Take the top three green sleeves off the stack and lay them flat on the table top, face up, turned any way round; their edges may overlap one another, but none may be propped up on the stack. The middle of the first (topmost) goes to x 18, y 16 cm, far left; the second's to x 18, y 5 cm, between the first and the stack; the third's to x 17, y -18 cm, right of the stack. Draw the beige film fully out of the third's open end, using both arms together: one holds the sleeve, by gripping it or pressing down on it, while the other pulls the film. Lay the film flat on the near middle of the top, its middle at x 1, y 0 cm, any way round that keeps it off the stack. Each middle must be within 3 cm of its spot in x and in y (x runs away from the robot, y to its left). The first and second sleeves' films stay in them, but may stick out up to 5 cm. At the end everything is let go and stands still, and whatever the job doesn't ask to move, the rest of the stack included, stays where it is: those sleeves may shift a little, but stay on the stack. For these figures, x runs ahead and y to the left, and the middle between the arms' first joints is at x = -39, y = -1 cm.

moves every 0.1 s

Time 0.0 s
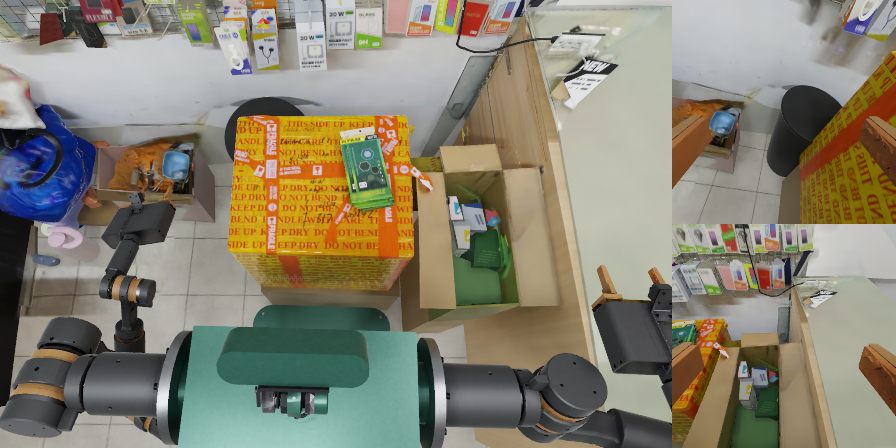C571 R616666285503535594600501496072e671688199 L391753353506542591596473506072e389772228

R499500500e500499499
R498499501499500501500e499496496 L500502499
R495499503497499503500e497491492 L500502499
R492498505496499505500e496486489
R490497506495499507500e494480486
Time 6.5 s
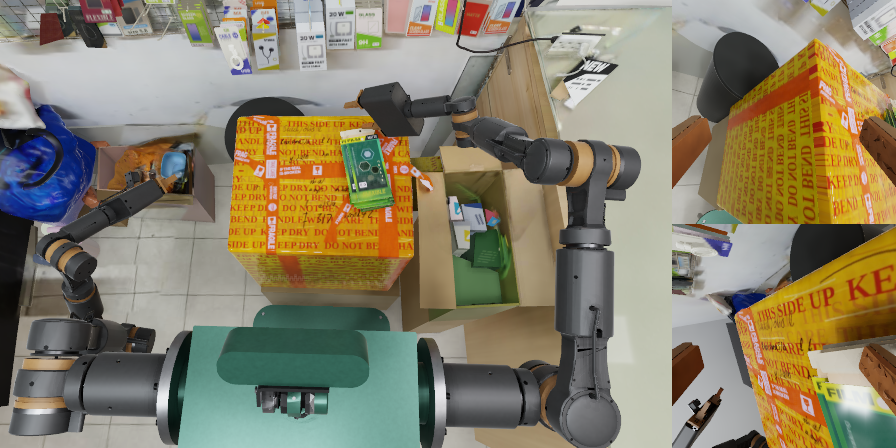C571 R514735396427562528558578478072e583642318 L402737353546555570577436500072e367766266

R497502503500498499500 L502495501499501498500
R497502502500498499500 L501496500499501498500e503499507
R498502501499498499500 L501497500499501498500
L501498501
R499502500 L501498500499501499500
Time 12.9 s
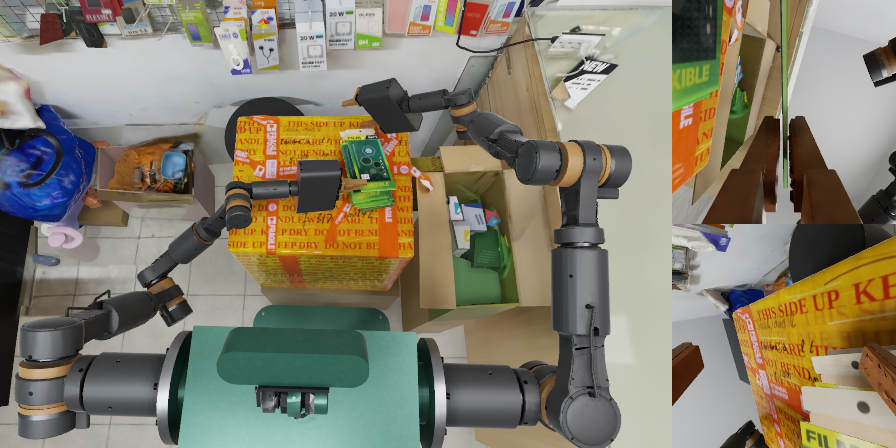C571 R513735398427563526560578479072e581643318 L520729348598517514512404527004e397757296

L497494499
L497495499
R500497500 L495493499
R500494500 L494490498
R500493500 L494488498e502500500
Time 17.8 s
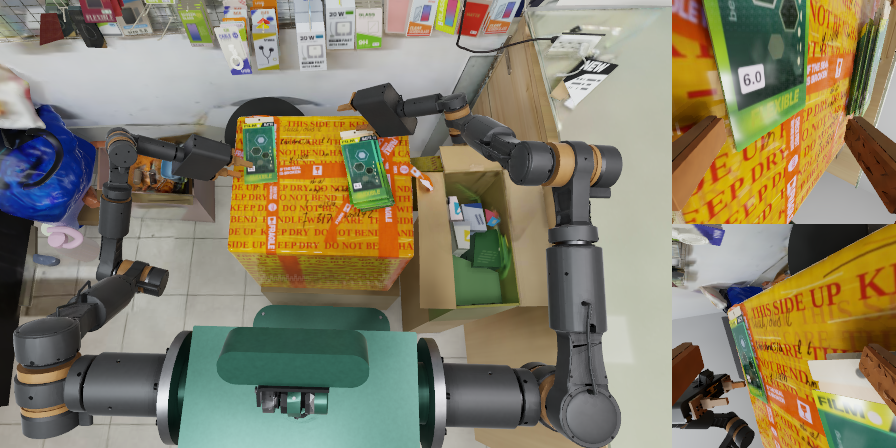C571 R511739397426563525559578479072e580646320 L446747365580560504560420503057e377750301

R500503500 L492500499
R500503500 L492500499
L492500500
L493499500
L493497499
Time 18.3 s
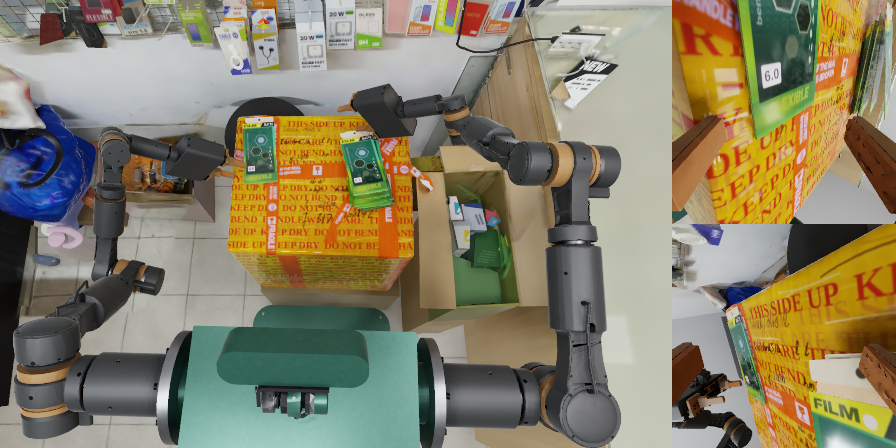C571 R511740397426563525559578479072e580647320 L443747364579561504561421503057e375750301

L494495499
L494495500
L495496500
L497496500500500500514
L498496500500500500514
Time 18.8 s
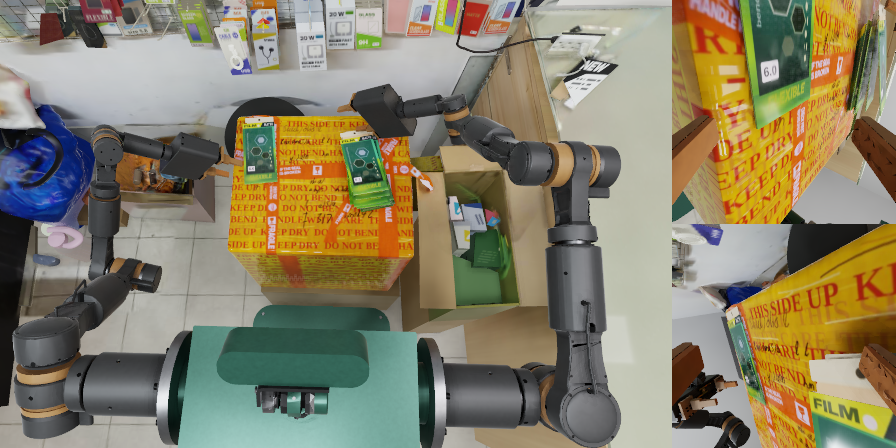C571 R511740397426563525559578479072e580647320 L440745364579561504561421503068e373749302

L498496500500500501507
L498496500
L498496501
L499496500
L499497500
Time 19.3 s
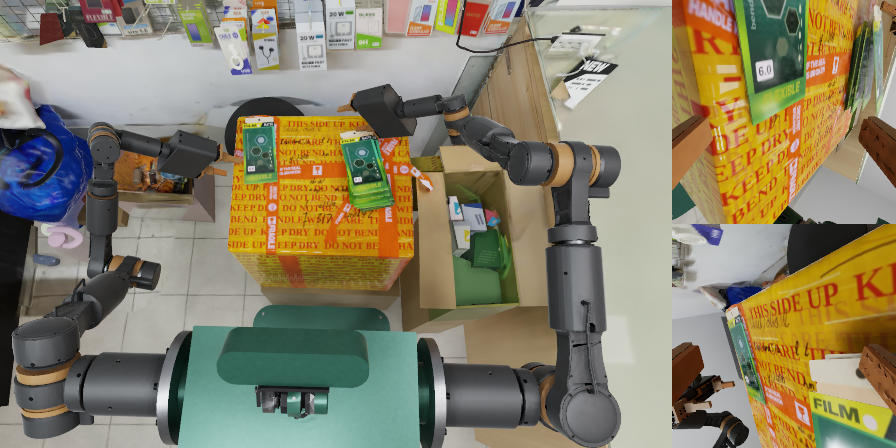C571 R511740397426563525559578479072e580647320 L440743364579561504561421503071e373748303

L499498500
L499498500
L499498500
L498497500
L498498500
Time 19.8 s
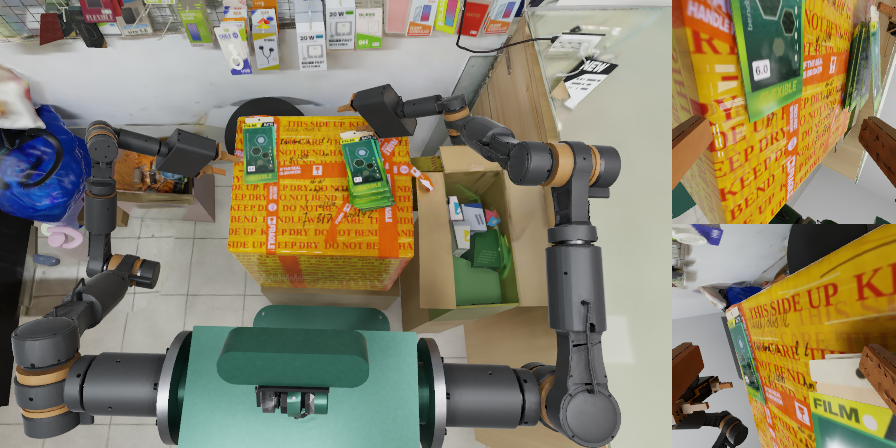C571 R511740397426563525559578479072e580647320 L440741364579561504561421503071e373747304

L499498500
L499498500
L499498500
L499497500
L499497500
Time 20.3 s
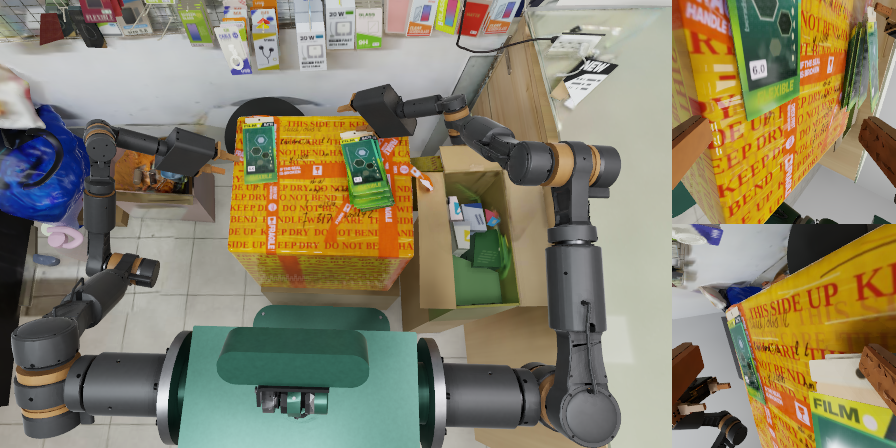C571 R511740397426563525559578479072e580647320 L439740364579561504561421503071e373746304

L499498500
L499499500
hold
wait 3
L503500501500499499500e500501499
L513501503499497498500e502503498
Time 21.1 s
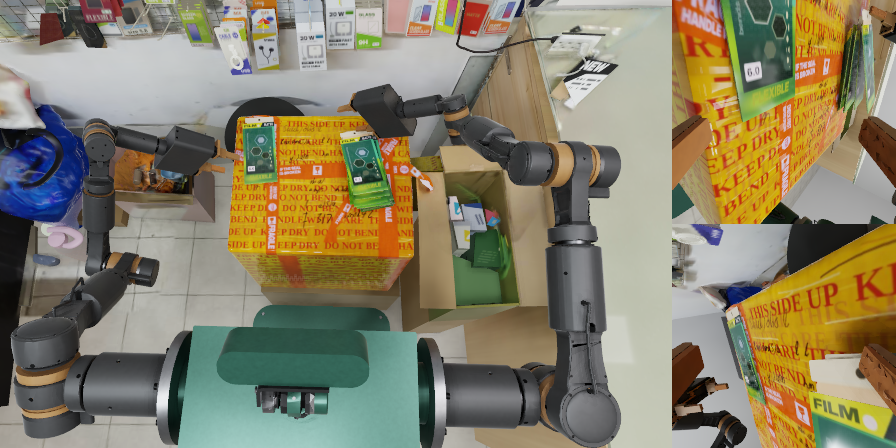C571 R511740397426563525559578479072e580647320 L440739365579560505560420504071e373746304

L527504505498496497500e505504498
L539505505498495495500e508506497
L549505504498494493500e510508495
L557504501497494492500e511509495
L562502497497494490500e512509494
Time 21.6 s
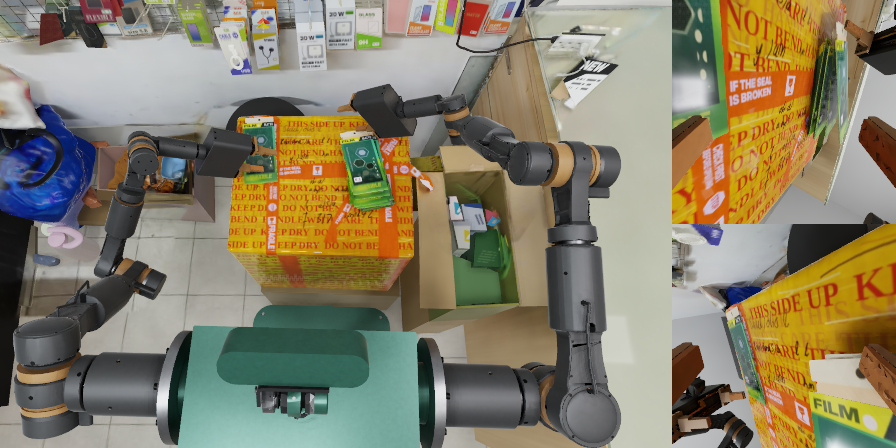C571 R511740397426563525559578479072e580647320 L466740367586550513548414514071e377750302

L564498492497495488500e513510493
L564495485496497487500e514510493
L561491480496498486500e514510492
L556489476496498486500e513509492
L548488475496499487500e512508492
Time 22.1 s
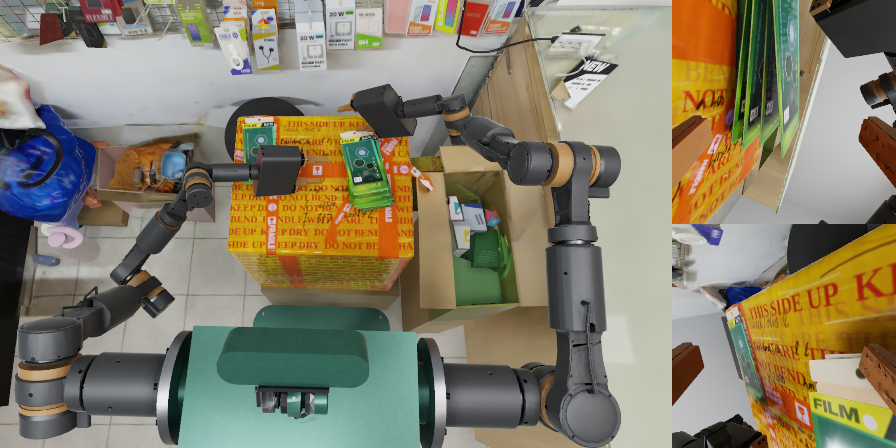C571 R511740397426563525559578479072e580647320 L498735358595527516523406524071e384755298

L539488476497501489500e511506494
L528489481498501492500e508504496
L516494488499500495500e505503497
L506498495e502501498
hold
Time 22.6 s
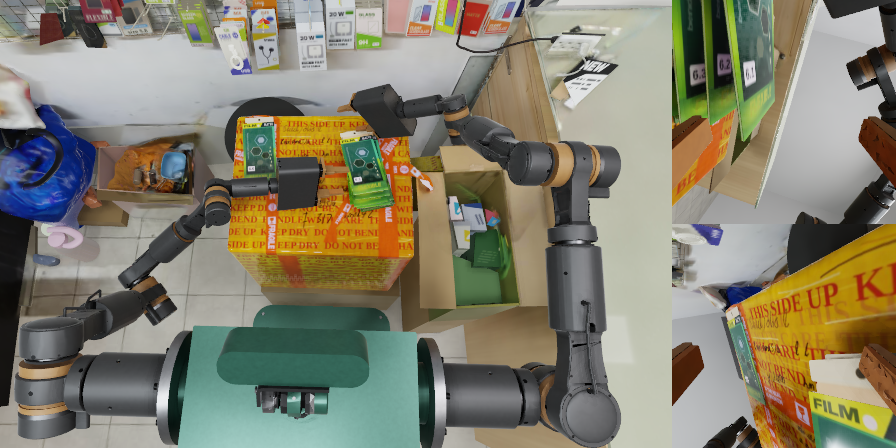C571 R511740397426563525559578479072e580647320 L508731351597517515513404526071e387757296

hold
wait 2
L503500500
L506500500
L509501501
L511501502
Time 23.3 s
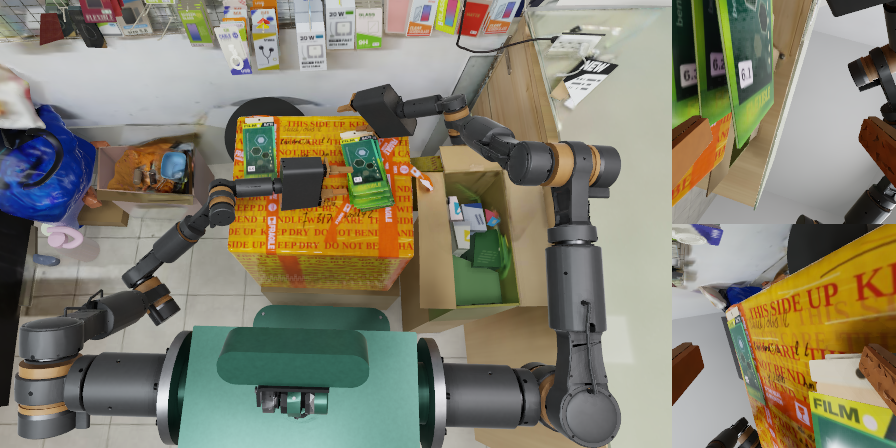C571 R511740397426563525559578479072e580647320 L511732351597517515513405527071e389757296

L511501502
L510502501
L510502501
L511502502
L506502501500500499460
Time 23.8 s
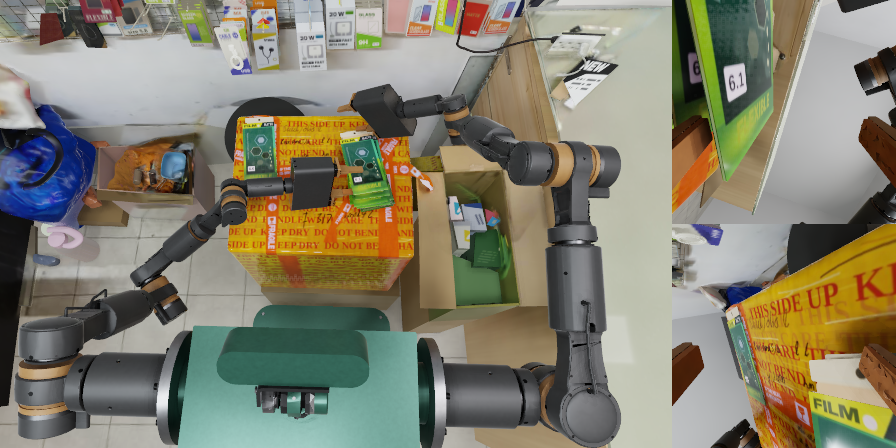C571 R511740397426563525559578479072e580647320 L517733351597517515512405527066e394757296

L502503499500500499460
L500505499500500500460
L500505499500500500460
R500496500 L500504499500500500461
R500492500 L500504499500500500473
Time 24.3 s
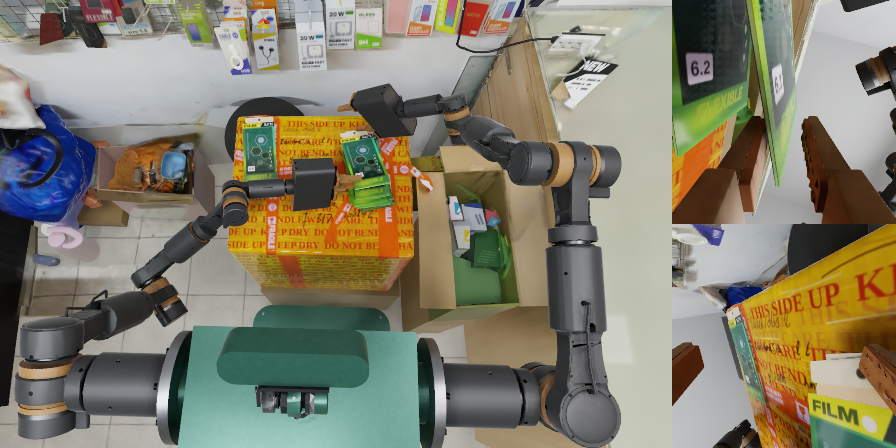C571 R510739397426563525559578480072e580646320 L517734351598516515511404527010e394757295

R500490500 L500504499500500500484
R500490500 L501504499
R500495500 L501498496
L501493493
L501495495
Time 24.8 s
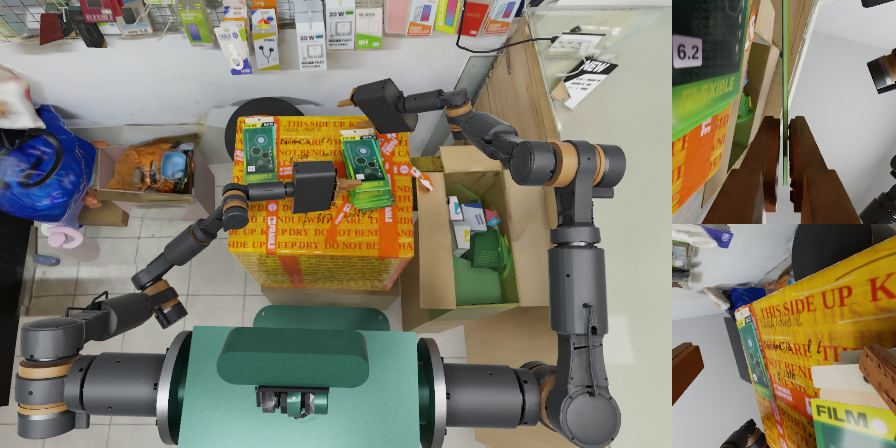C571 R510735397426562525559578480072e580644319 L517734350597516515512404527004e394758294

L500495495
L499495493
L499496494
L498495497
L497494498e504501498
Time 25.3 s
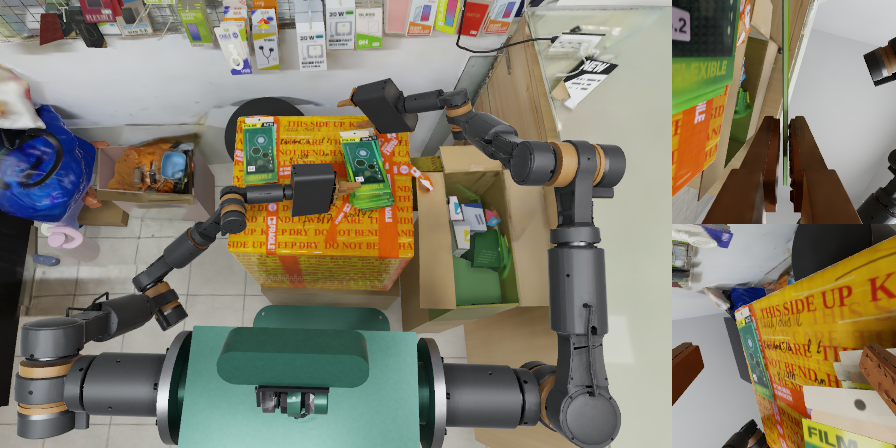C571 R510735397426562525559578480072e580644319 L516731347598516515512404527004e394758293

L497494499e504501498
L498494499
R500497500 L496492499
R500494500 L494490498
R500493500 L493489498
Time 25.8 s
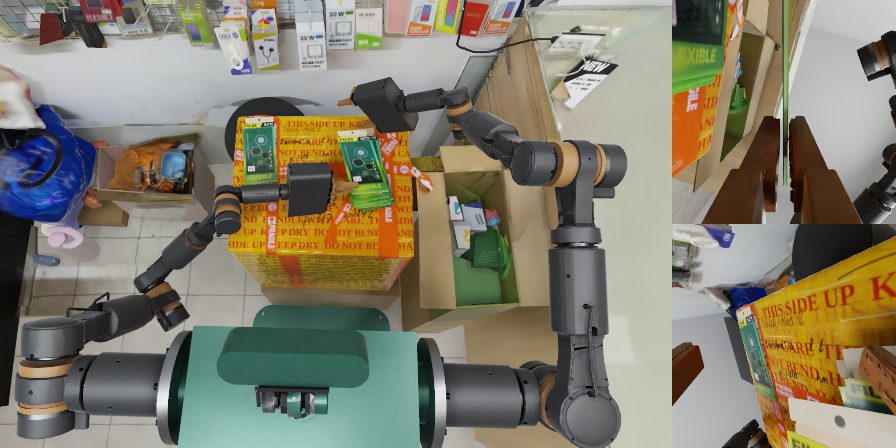C571 R510734397426562525559578480072e580643318 L514727345598516514512405527004e395759293

R500493500 L494488498
R500496500 L497493499
L499498500
hold
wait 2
L496504504501500503497e498498503
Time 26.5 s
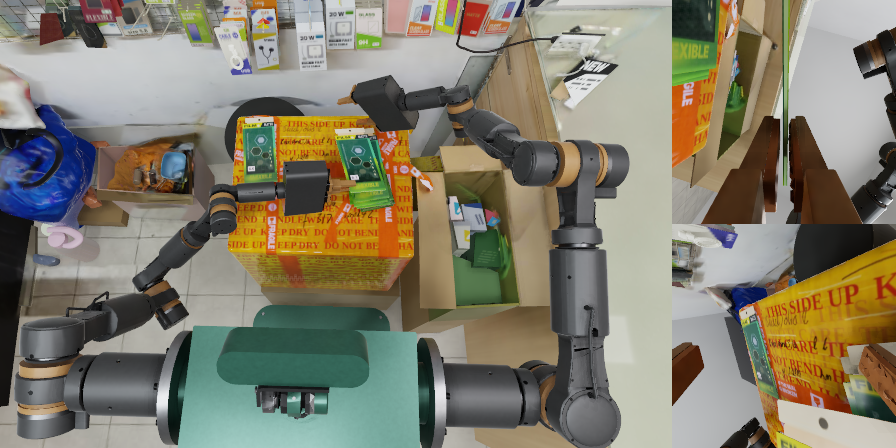C571 R510732397426562525559578480072e580642318 L513725345597517515512405527004e394758295

L485514514503501509497e494494509
L470522526506503514497e489489515
L456524532507504517497e485485518
L447520532507506518497e484482520
L444513527507508516497e484481520
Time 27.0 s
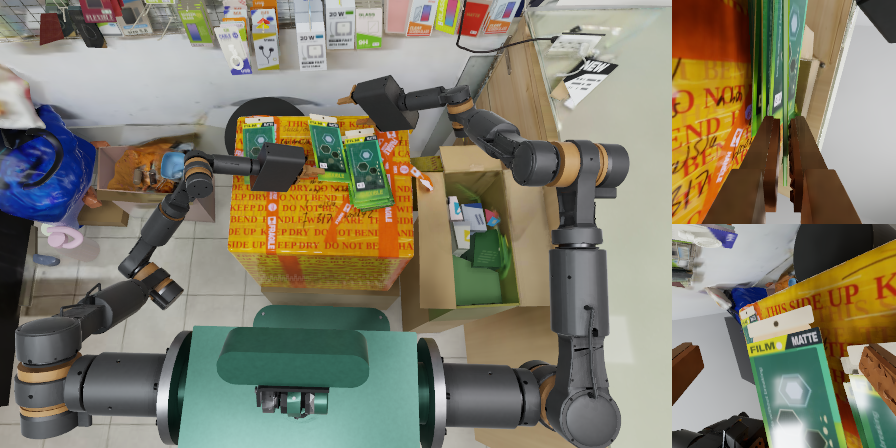C571 R510732397426562525559578480072e580642318 L492737359590543509542410513004e388751303

L447504520507508513497e485482517
L457499513505507509497e488485514
L474497507503505505497e493491508
L491498503e498496503
hold
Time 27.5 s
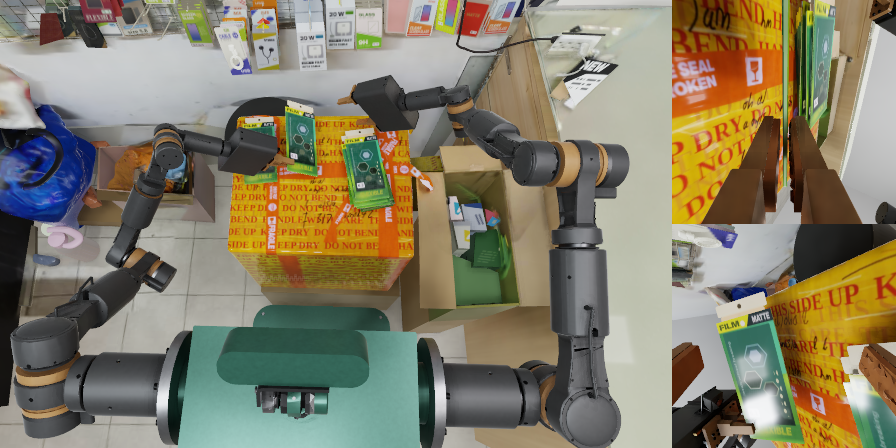C571 R510732397426562525559578480072e580642318 L477737365585553505553415502004e384746308

hold
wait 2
R502503501501500501500 L500504500
R504506501 L500509500
R505508501 L500511500
R504507501500500501500 L500511499
